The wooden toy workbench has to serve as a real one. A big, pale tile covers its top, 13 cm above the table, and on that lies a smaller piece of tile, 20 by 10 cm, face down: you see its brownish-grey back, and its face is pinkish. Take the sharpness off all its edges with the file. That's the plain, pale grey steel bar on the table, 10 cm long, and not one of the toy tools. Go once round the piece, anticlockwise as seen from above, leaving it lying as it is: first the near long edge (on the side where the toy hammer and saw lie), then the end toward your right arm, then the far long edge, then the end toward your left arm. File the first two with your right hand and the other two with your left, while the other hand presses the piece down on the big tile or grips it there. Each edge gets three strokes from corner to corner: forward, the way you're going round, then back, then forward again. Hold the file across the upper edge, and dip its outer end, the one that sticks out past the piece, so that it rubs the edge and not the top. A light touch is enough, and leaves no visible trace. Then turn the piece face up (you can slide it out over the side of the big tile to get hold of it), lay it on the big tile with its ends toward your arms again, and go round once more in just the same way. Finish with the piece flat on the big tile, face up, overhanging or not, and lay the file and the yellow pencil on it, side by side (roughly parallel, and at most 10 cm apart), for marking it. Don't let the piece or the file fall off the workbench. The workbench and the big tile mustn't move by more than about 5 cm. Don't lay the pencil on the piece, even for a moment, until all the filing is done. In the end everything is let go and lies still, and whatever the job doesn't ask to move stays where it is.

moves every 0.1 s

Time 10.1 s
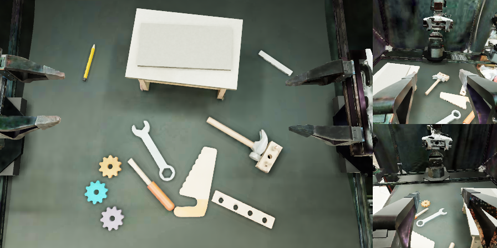C578 R532605276400498496496500600060 L451605278600502507507489401061

R502504503494501499500 L506506513504497501490
R504507506489502498500 L513511525509495501490
R506508508486503498500 L516514534512493501494
R506508510486504498500 L517516535512495503489
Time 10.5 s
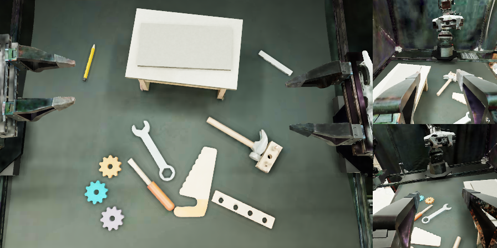C578 R533608277400501497497512599060 L454609286599502513513497401049

R506508511485505498500 L518516532510498505489
R506508511485505498500 L519514534510499505493
R506509511485505498500 L519511534508502504488
R506508511484505498500 L519509535505505504489
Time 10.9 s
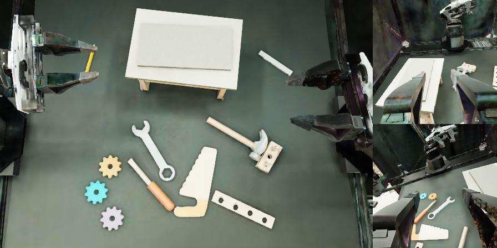C578 R535611280400505502503529596060 L460616298599509513512507401034

R506508511485505498500 L519509536503506505494
R507508511484505499500 L519509536502509506490
R507509511484506499500 L519510535500512506490
R506508510486505499500 L516508531500511505494
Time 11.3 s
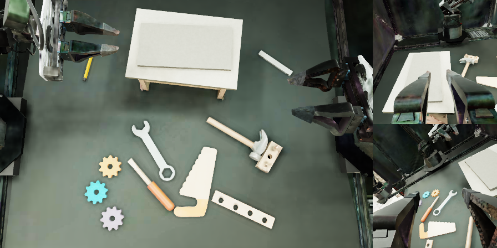C578 R537614283401509506510547588060 L466621310598518501500506400022

R507509511484506499495 L516508531500514505492
R508511513481507499495 L517509532500517506493
R509512514479508499500 L516509534500518507491
R509513514479509499500 L514508533501519507494
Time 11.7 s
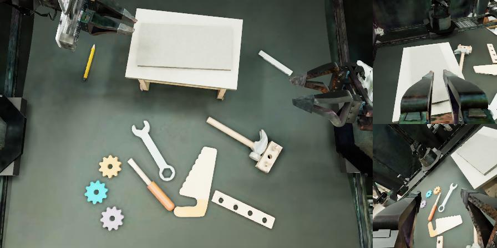C578 R539618286402514512518565573056 L471626321594526480479502402011

R509513514479509499500 L513509529503519507494
R509512514479510499500 L512509527504519507500
R508513514479510499500 L512516520503518508493
R508513514479510499500 L511523514501517509495
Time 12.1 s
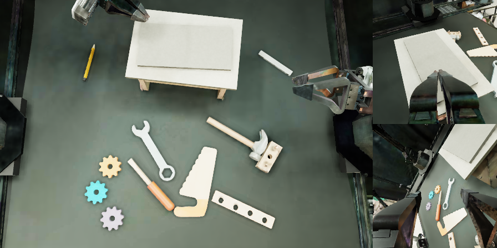C578 R541623291404521518528581551056 L475634330583537459457497410000

R509512513480511500500 L507514508501510506500
R509513513480511500500 L504500504502505501500
R509513513480512500495 L504491502502501498500
R508512512480512500495 L503489502502500498500
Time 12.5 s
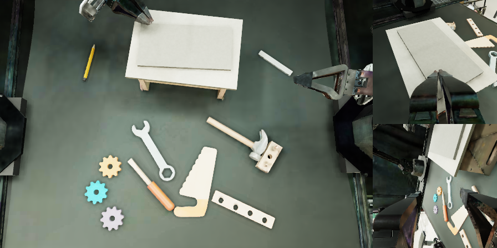C578 R544627296407528524534591524053 L476638331579540453451494413000

R509513512481512500500 L503488501502500497500
R509512512482513500500 L503488502502500497500
R509513513482513500500 L502490502502499498500
R508512512483513499500 L501491501
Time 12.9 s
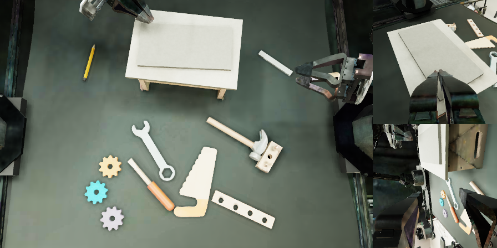C578 R546631300411535530536593495051 L476637331579540453451496413000

R508513512482513499500 L501493500
R508514512483514499500 L501496500
R508513512483514499500
R507513512484514498500
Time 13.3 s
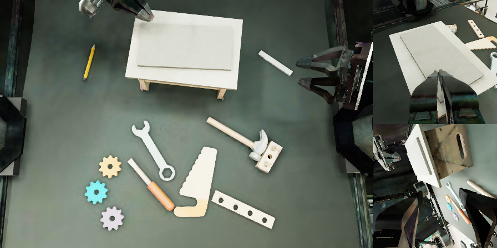C578 R549636304417544534534588467051 L477635331579540454451497413000

R507512513484514498495
R507510513484514499495
R507507513484515499500
R506507513484516500500
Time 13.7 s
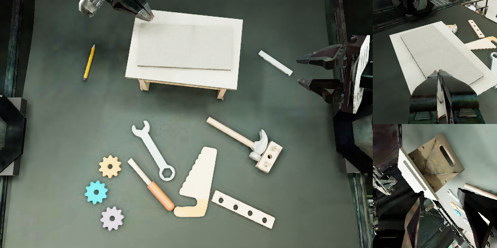C578 R552642308425555537528577443047 L477635331579540454451497413000

R506507513485515499500
R505506513486515499500
R506507514485516499500
R505507512485516499500
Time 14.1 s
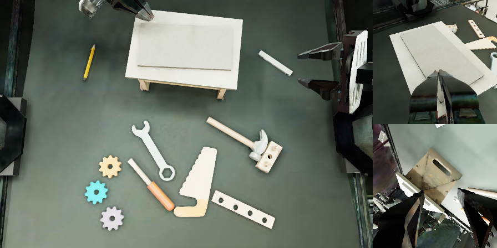C578 R554647312434564539517563424047 L477635331579540454451497413000

R506507513485517500500
R506507512485516500500
R506508513485517499500
R505508513485518499500
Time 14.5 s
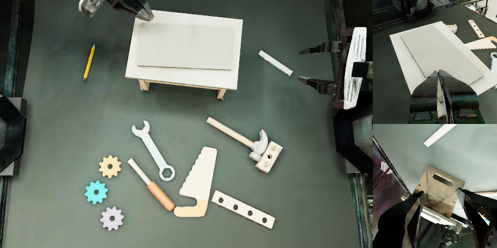C578 R557652316443573538501546411047 L477635331579540454451497413000

R505508512486517498495
R505507512486517498495
R506508512486518498500
R506509512486518498500
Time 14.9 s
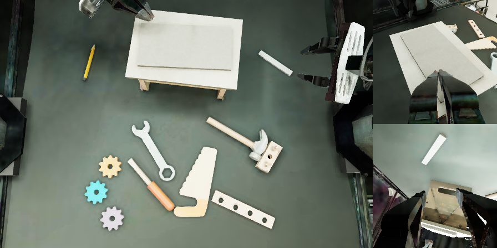C578 R560657319454582534483530406042 L477635332579540454451497413000

R506509511487518498500
R505509512487518498500
R504510511487519497500
R505511511487519497500
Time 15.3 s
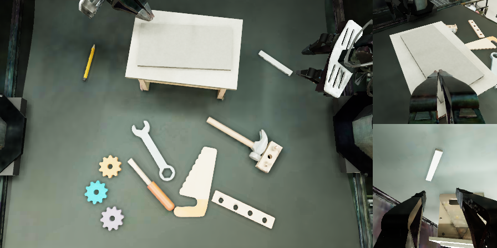C578 R562662322465589528463515408042 L477635332579540454451497413000

R504514509487517495500
R504515508488515494500
R503511507491511496500
R501509505494507497500
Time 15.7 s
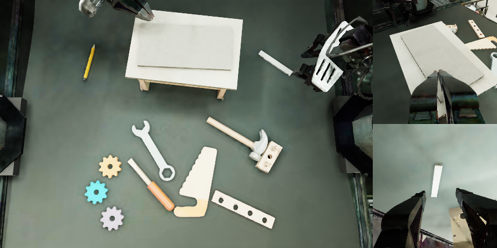C578 R564669323476595520450506413042 L477635332580540454451497413000

R500507505495506497500
R500507504495505497500
R499505503496504498500
R500505503497504498500
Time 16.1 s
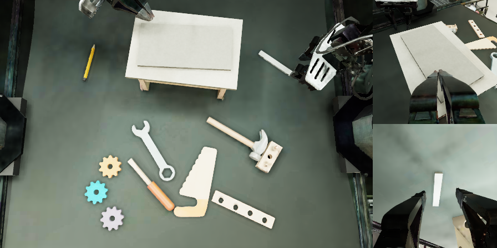C578 R565673323481597515447503415042 L477635332580540454451497413000

R499503504497505498500
R499503504497504498500
R499502503498503499500
R499499503
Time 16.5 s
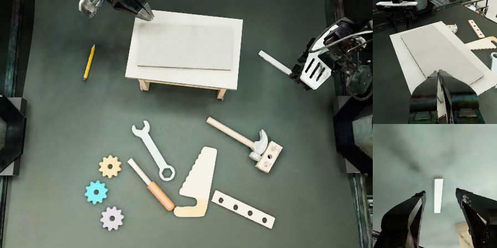C578 R565675323485598512445502417042 L477635332580540454451497413000

R499497504
R499496504
R499496504
R499495504
R499495504
R499496503
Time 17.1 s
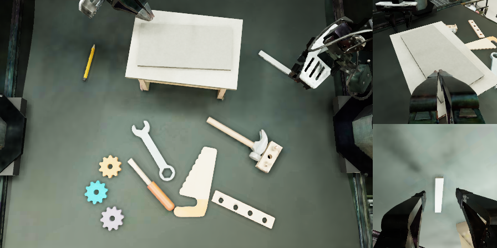C578 R565675324485598512444502417042 L477635332580540454451497413000

R499497502
R499498501
hold
hold
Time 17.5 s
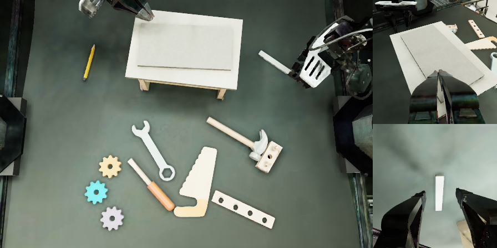C578 R565675324484598513443502418042 L477635332580540454451497413000

hold
R500503500
R499506500
R499509499
R499510498
R500511497
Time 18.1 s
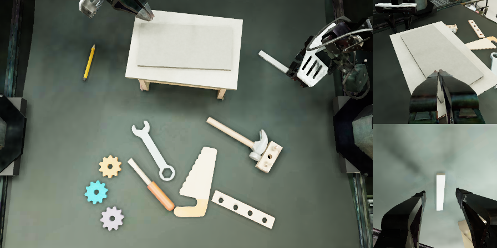C578 R564676325483598514443502418042 L477635332580540454451497413000

R500512495
R501513494
R502510493
R503510493
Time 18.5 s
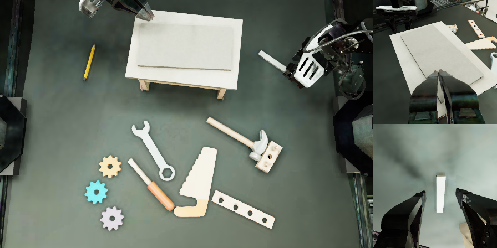C578 R563678325483598514443502418042 L477635332580540454451497413000

R503511494
R503513493
R503514493
R503513493
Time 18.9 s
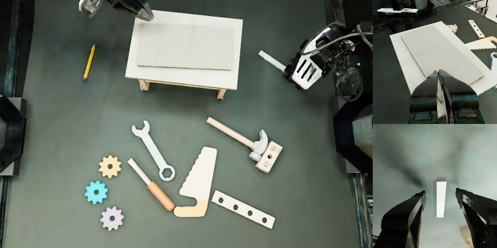C578 R563681325483598514442502418042 L477635332580540454451497413000

R503513493
R503513493
R503514493
R500500500500500500500
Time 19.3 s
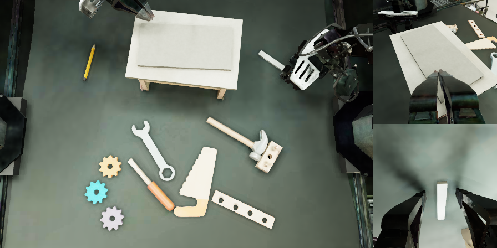C578 R563682326483597515442502419042 L477635332580540454451497413000

R500500500500500500500
hold
hold
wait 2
R500500499500499500460
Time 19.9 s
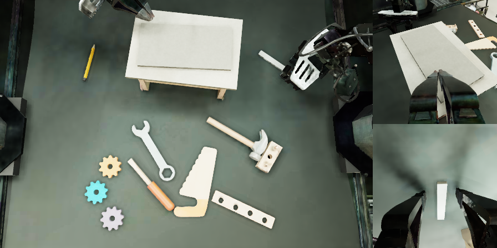C578 R562682326483597515442502419035 L477635332580540454451497413000

R500500499500499500460
R500500499500500500473
R500500500500500500487
R500500499500500500487
R500500500500500500487
R501488500
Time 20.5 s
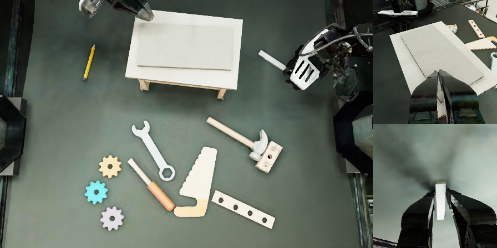C578 R562682326483597515442502419014 L477635332580540454451497413000

R500476500
R499480501
R499490501
R499497501
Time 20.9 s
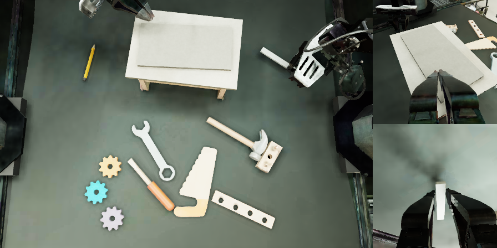C578 R563677326483597514442502419014 L477635332580540454451497413000

R499498501
R499498502
R499498502
R499499501
hold
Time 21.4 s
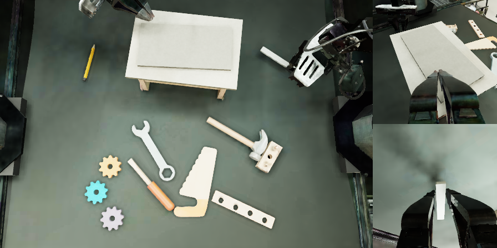C578 R562677326483597515442502419014 L477635332580540454451497413000

hold
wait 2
R500485500505497503490
R500470501510494506490
R500470499510493506490
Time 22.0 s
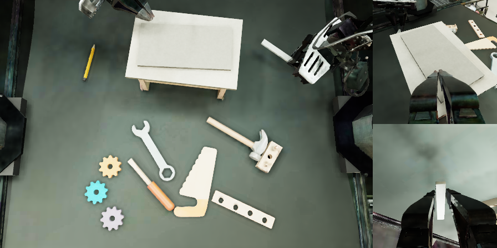C578 R561669328476595522444505418014 L477635332580540454451497413000

R502471496510490504490
R501468495511488504490
R501477496508490502490
R501477496509489501490
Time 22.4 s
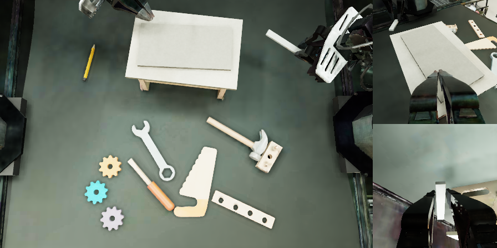C578 R560657328467590530453512413014 L477635332580540454451497413000

R500472497511487500490
R499478497509490500490
R494477499509488499490
R490472499510484498490
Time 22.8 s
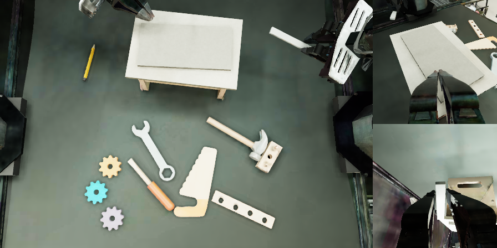C578 R559648327462586535465522409014 L477635332580540454451497413000

R483471500510481495490
R479475499508480493490
R473480498507479491490
R471484499506479490490
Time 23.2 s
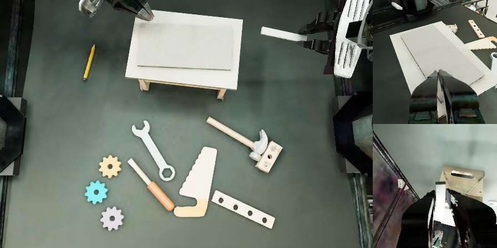C578 R552639325460585535489533406014 L477635332580540454451497413000

R469487499505479490490
R468489499505480489490
R466490499505480489490
R464491498505479489490
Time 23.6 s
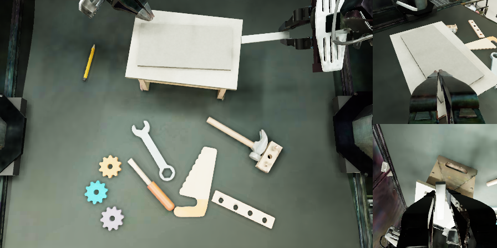C578 R541635324463588530516538409014 L477635332580540454451497413000

R463492498505479490490
R462492498506480490490
R460492498506480490490
R459493498506479490490
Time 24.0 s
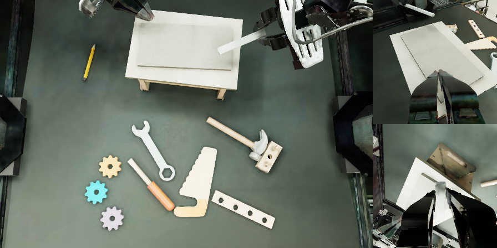C578 R528633322467590527542540418014 L477635332580540454451497413000

R458493498506480490490 L498515501
R457493498507480491490 L497528500
R470494498505486494490 L497528500
R470494498505487495490 L497523500
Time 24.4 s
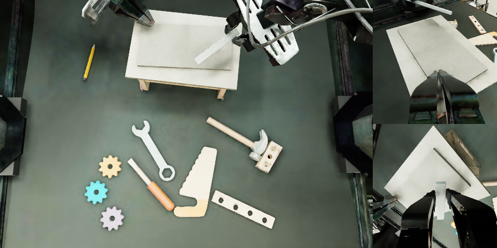C578 R515632320470592526561540431014 L477641331579540454450499413000

R465493499506485494490 L498519501
R470494498506487495490 L498516501
R468494497506487495490 L498511501
R463492498507485495490 L498509501
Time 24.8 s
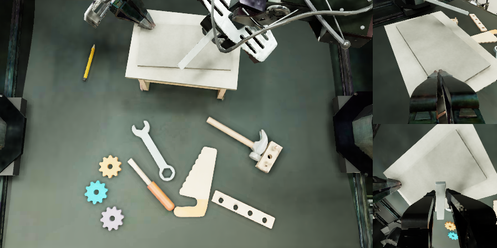C578 R504631319472592528573539444014 L477643331579540454451498413000

R468492499506486495490 L498507501
R467492498507487496490 L498507501
R465491498507486496490 L498507501
R465491498507486496490 L498506500
